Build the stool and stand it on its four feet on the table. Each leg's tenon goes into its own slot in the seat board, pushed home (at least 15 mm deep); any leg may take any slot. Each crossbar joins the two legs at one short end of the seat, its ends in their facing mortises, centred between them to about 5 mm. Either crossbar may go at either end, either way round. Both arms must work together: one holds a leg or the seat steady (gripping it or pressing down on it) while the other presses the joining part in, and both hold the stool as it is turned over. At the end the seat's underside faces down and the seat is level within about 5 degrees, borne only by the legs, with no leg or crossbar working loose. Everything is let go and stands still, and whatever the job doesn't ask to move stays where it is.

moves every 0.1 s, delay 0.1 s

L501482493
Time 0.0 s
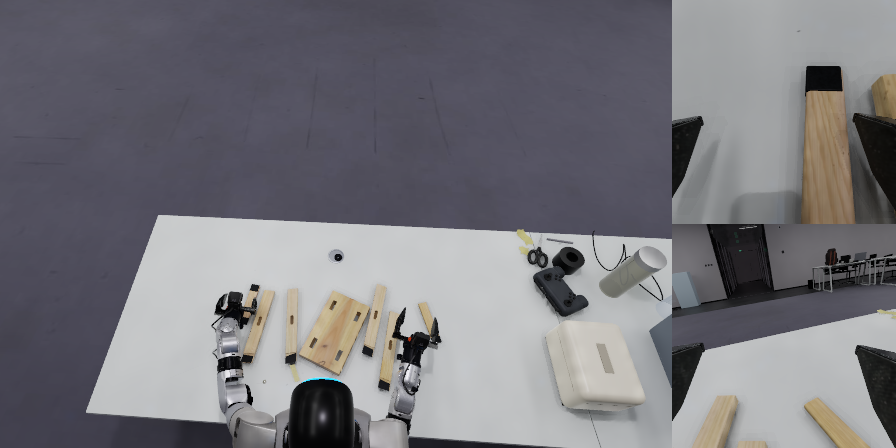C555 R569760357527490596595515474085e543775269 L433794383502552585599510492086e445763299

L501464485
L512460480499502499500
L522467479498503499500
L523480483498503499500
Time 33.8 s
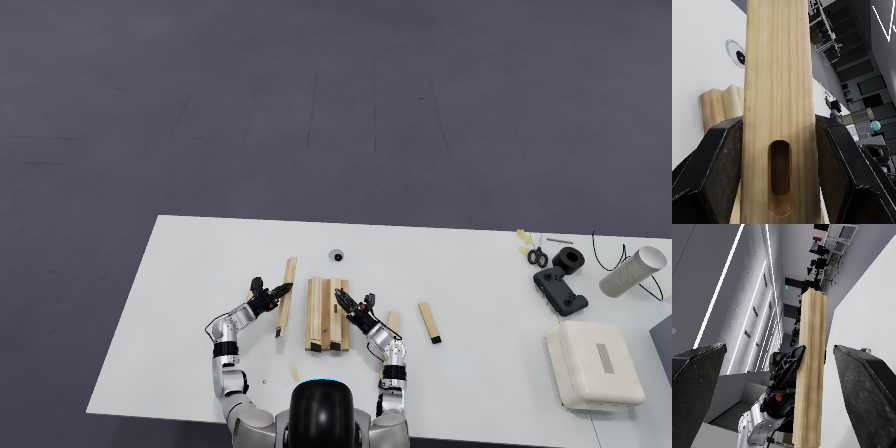C555 R508758372430482569500597525060e546769297 L476766381570518569543412479034e444755307

L519471510503501474490
L518470510503501474490
L518470510503501474490
L518470510503501473490
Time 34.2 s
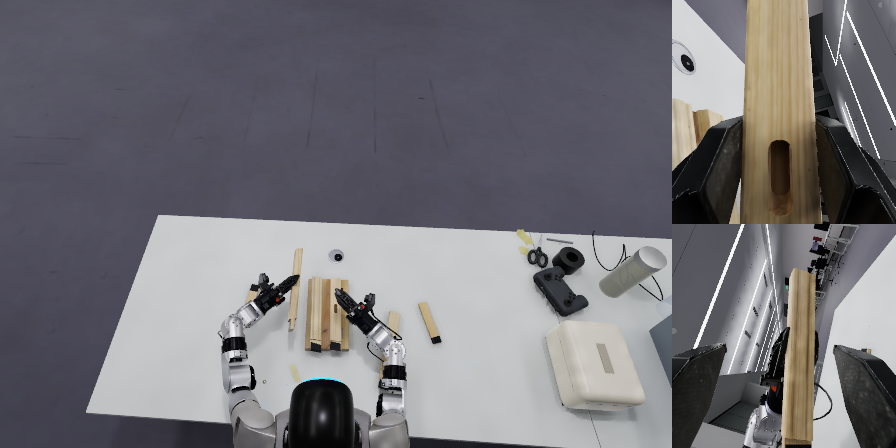C555 R508758372430482569500597525060e546769297 L481761384573499569519404478034e448756310

L524478508503501482490
L529484507503500491490
L533487505503500497490
L530486505504500498490
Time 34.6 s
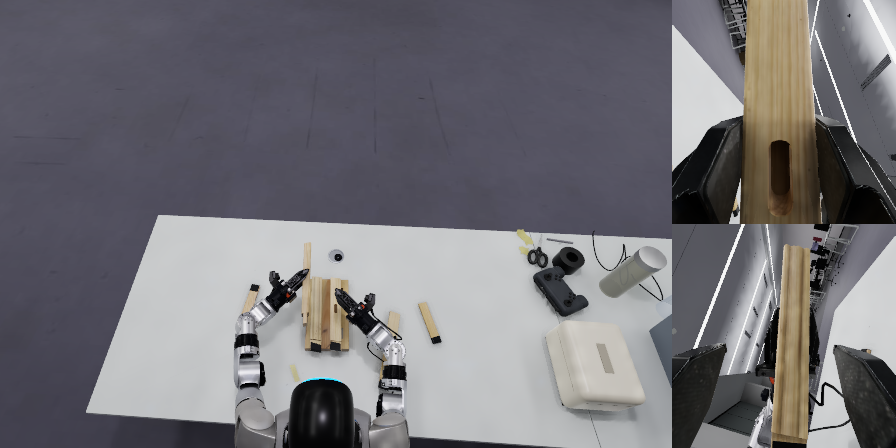C555 R508758372430482569500597525060e546769297 L492757387571486569502402478034e454756312

L524487504504501498490
L515489503503501499490
L514491502
L515491501
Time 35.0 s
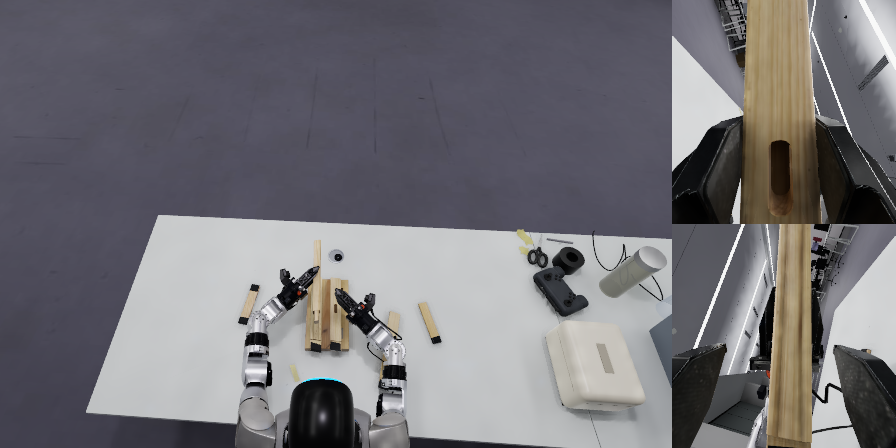C555 R508758372430482569500597525060e546769297 L496756388571485569501403477034e458757313

L516490501
L514490501
L513490501503501500490
L514490501503501500490
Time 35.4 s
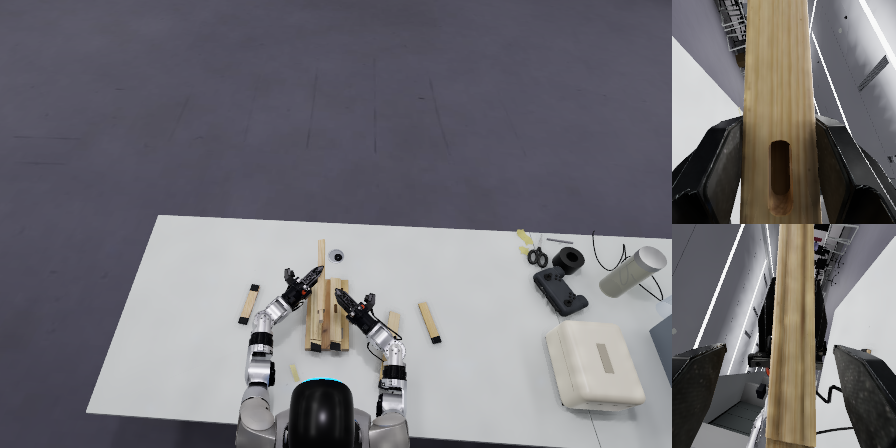C555 R508758372430482569500597525060e546769297 L500756389570485569501403478034e460757313

L514490501503502500490
L512490501503502500490
L509491500
Re495501501 L507490499502502499490
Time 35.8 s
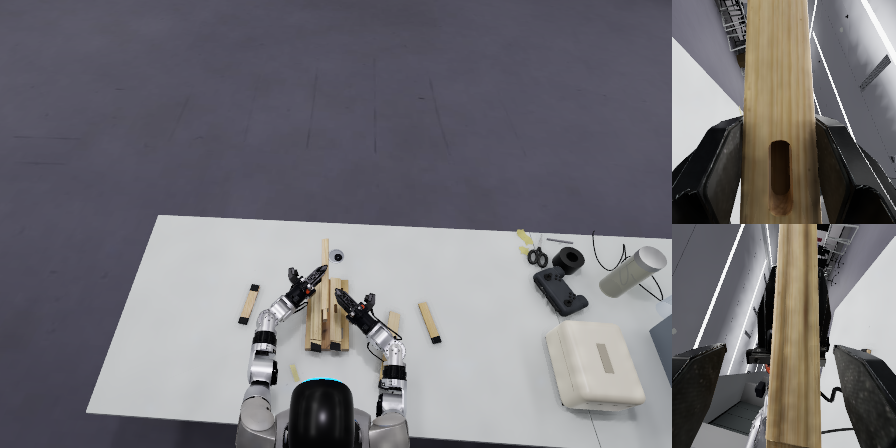C555 R508758372430482569500597525060e546769297 L502756390570485569502403478034e461756314

Re495501501 L506489499503502499490
L506489499503502499490
R502501500 L506489499503502499490
L504492499
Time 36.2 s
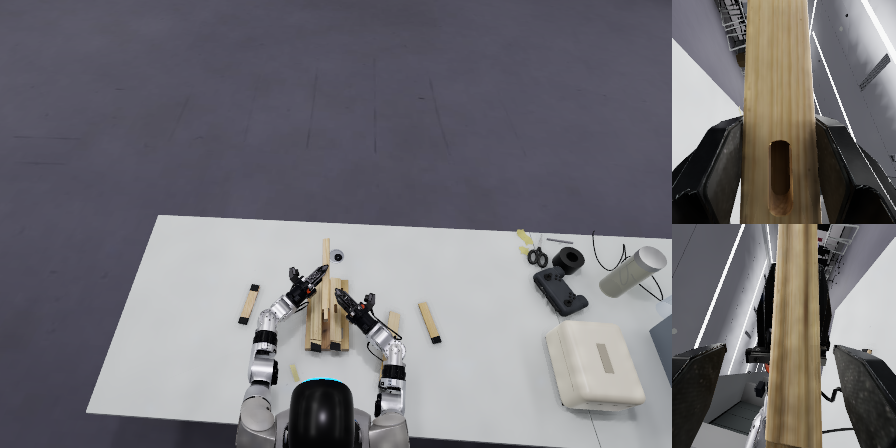C555 R508758372430482569500597525060e545769297 L503756390571485569502403477034e462756314

L502494499
L502495499
L501496499
hold
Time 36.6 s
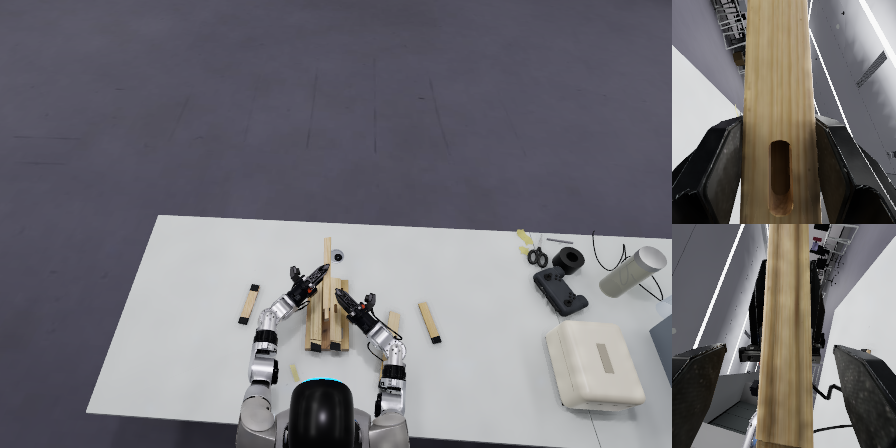C555 R509758372430482569500597525060e545769297 L504754389571483568500403475034e462756315

hold
hold
hold
R495500505
R490499510500499501500
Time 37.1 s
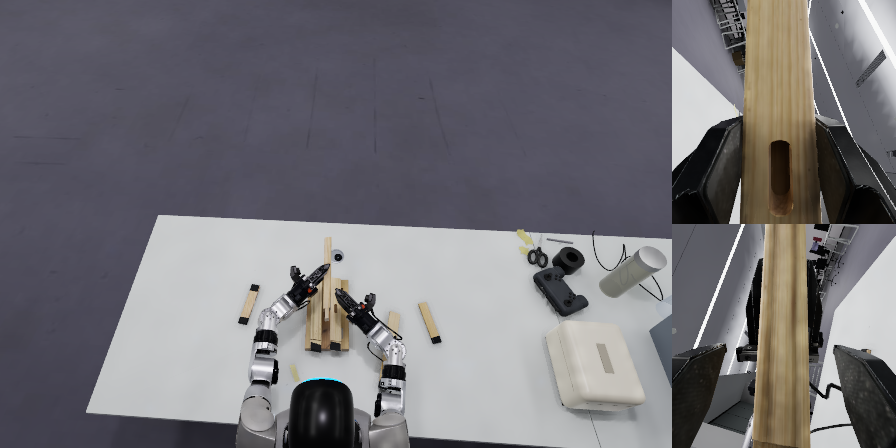C555 R508758372430482569500597525060e545769298 L504754389572483568500403475034e462756315

R488499514500499501494
R488501512499499500494
R490502509
R494501506
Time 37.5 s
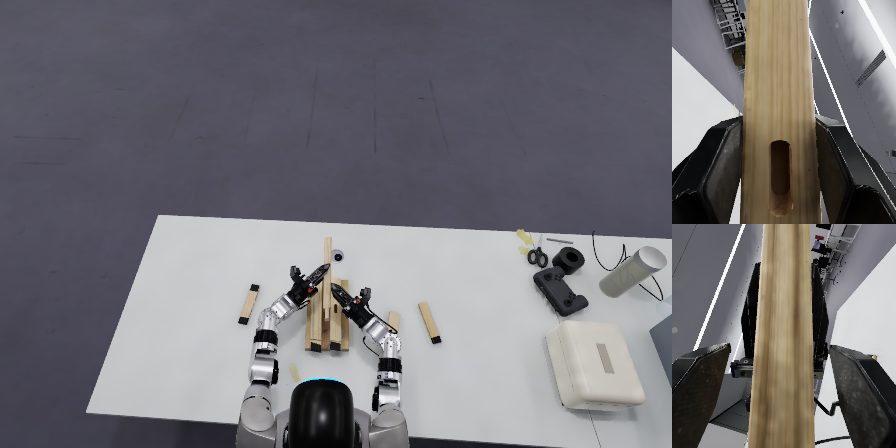C555 R505757376429482569499597525055e544767301 L504754389572483568500403475034e462756314

R495501505
R495500505
R493500506
R493500506
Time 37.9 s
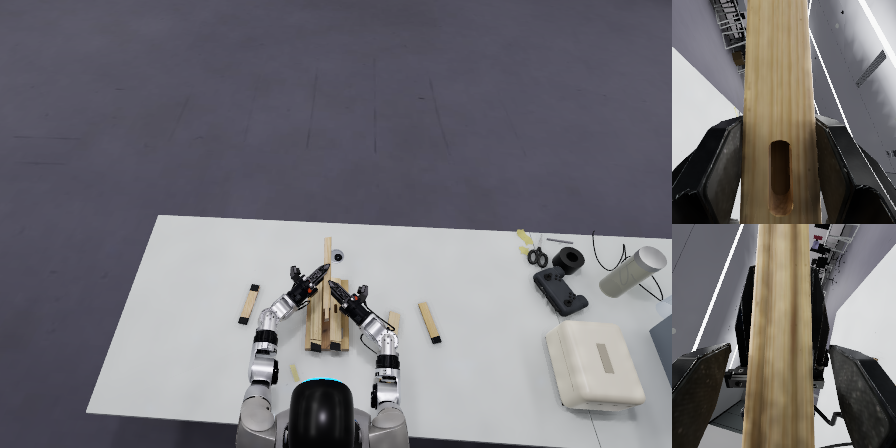C555 R503757378430482569500597525055e543766303 L504754389572483568501403475034e462756314

R493500506
R496500504500499501460
R497500502500499501460
R498501501500499500460
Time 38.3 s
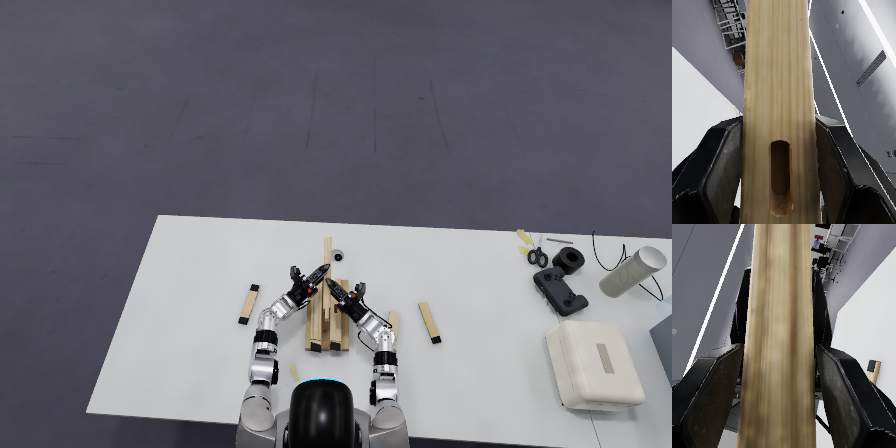C555 R502757379429482568499597524034e542765304 L504754389571483568501403475034e462756314

R499500500501500500468
R499500500500500500467
R500499500500500500467
hold
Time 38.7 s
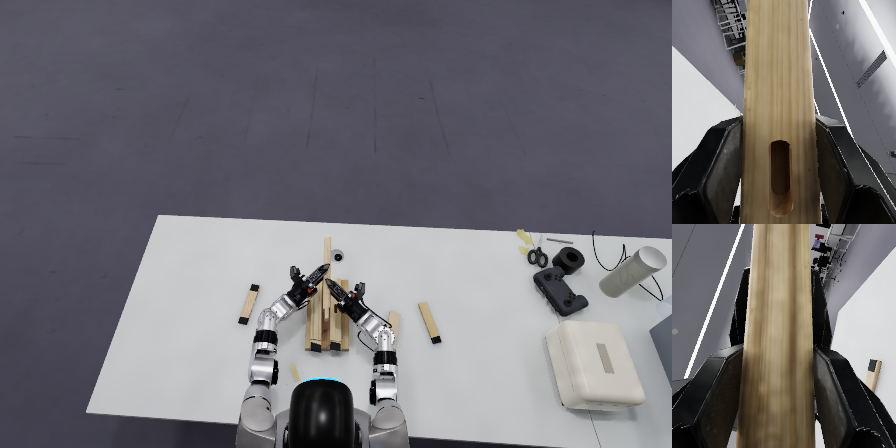C555 R501757379429482568499597525034e542765305 L504754389571483568501403475034e462756314

hold
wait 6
L501500500500500500527
L500501500500500500527
L500501500500500500523
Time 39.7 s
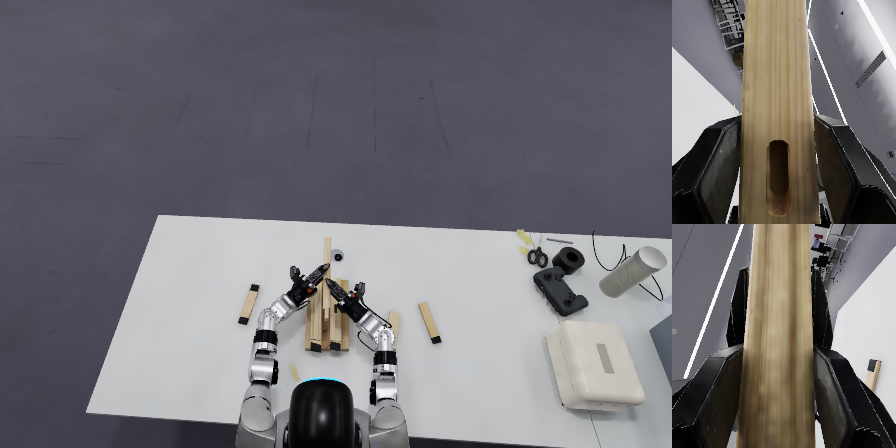C555 R501757379429482568499597524034e542765305 L504754389571483568500403475046e462756314

L500501501500499501505
L500502501
hold
L499502500
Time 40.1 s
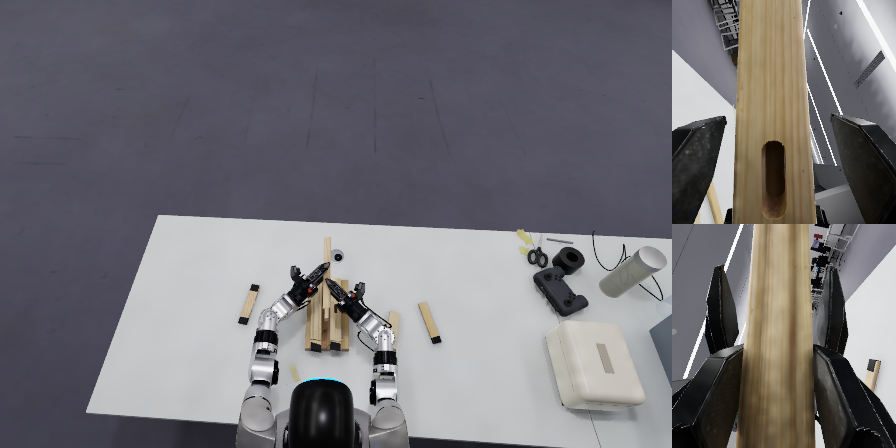C555 R501757379429482568499597524034e542765305 L504753389571482568500403475059e462756314

L499502500
hold
L489504490
L479506480
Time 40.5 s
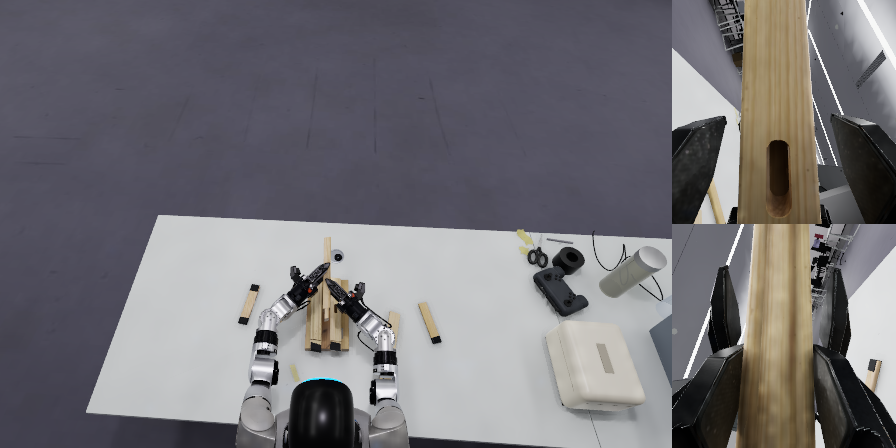C555 R501757379429482568499597524034e542765304 L503755389571484569502403476059e461758313

L477501477501501500500
R506507498499502492490 L483495481502500506500
R512513496497504485490 L485500484500499512500
R516517494495505479490 L487503485500497517500
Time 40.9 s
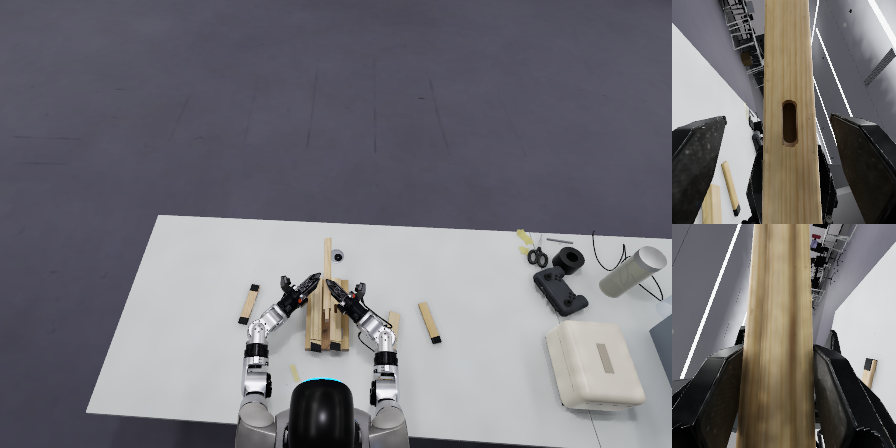C555 R503759379429488570506597523034e543766303 L496758381571491569510403477059e457763306

R518516494495505479490 L488504487499497520500
R519515494495506479490 L490506489499496522500
R520516495495506479490 L490506489499496522500
R520516495495506479490 L490509489498496522500
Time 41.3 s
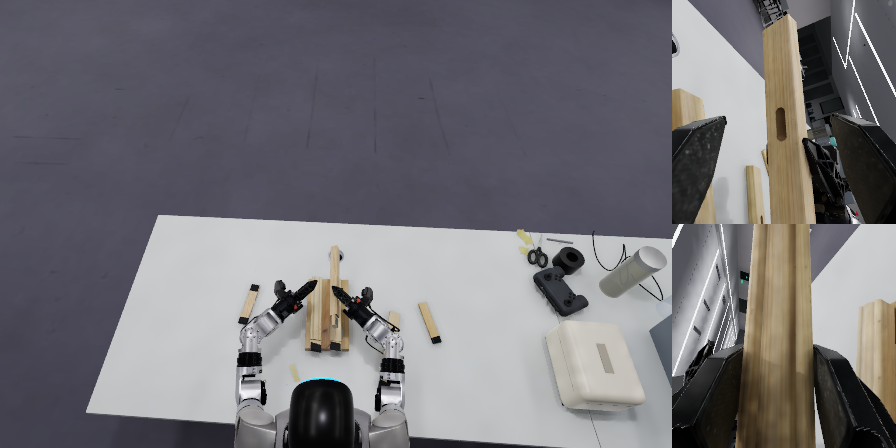C555 R508765376432508573529594516034e546767300 L492760378569508572532408479059e454765303

R520516495495506479490 L492508488498497522500
R521518494494506479490 L491510488498496523500
R521518494494506478490 L490510488498496523500
R521518493494506478490 L490511488498496523500
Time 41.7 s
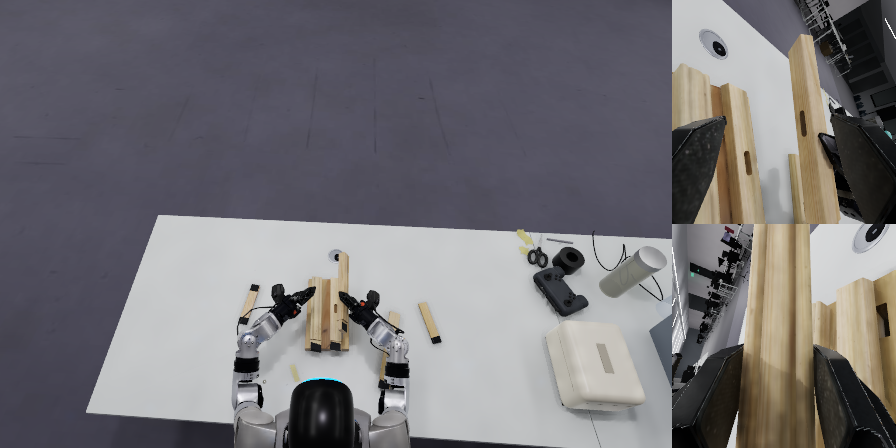C555 R516771374444531576556583507034e548768298 L489764374559530575561422484059e451766301

R520519493494506478490 L489512488498496523500
R522519493494507478490 L489512488497496523500
R523520494494507477490 L489512488497496523500
R524520494494507477490 L489512488497496523500
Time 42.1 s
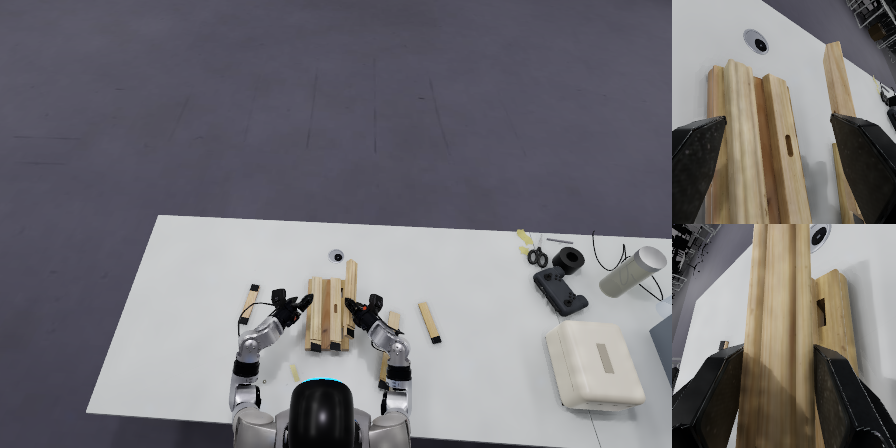C555 R520776372456547577572569500034e550768298 L486767370546544577578439488059e450766300

R524520494494507477490 L489510489498496523500
R525520494494507477490 L489510489498496523500
R525520493495507477490 L489510489498496523500
R526520493494507477490 L489510489498496524500e507501503
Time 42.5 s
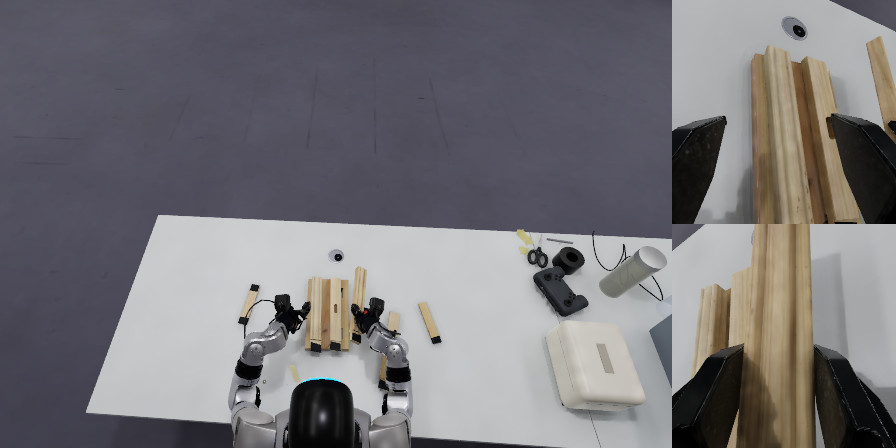C555 R527782370474561575587548491034e550768297 L482770366528557577593463494059e450765301

R525519493494507477490 L488510489498496524500e508501503
R526518494494508477490 L488510490498496524500
R526517494495508476490 L486511490498495524500
R524517494496507478490 L491507493498497516500
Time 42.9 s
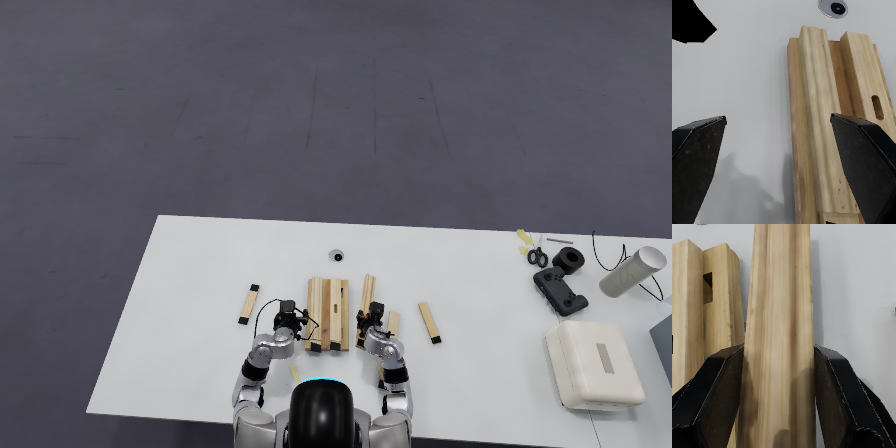C555 R533788367495569572596524483034e550768297 L479774362508564577600490498059e452765302

R521519494496506481490 L495504497499498508500
R518521496496505486490 L497501500
R515522497497505490490 L498501500
R511523498498504494490 L498501501
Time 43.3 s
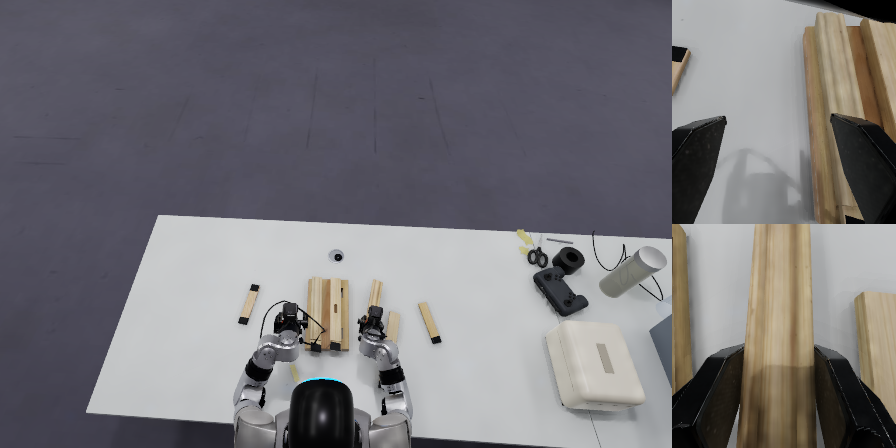C555 R538794366511572569598505479034e550768296 L477775361500565576600500500059e453765302

R509523499500503496490 L498501501
R507515500500503497516 Le495498500
R507508500500503497516 Le495498500
R507505499499502498514
